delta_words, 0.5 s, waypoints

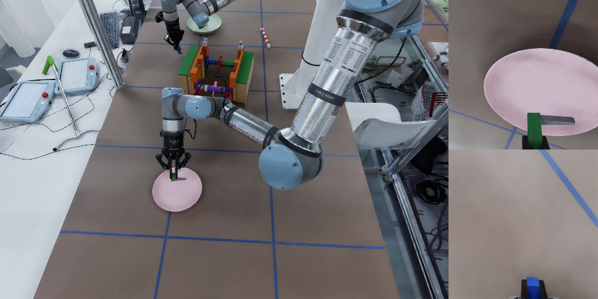R -279 957 1403, 0 100 0, 68 0 73, 14. L -197 920 534, -4 76 -65, 96 22 20, 17. Camera 1026, 0 82 58, 100 0 0

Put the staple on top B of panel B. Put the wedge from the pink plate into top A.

R down 1 close 14 L right 52 up 42 away 202 tipaway 19 ccw 12 tipleft 27 close 17
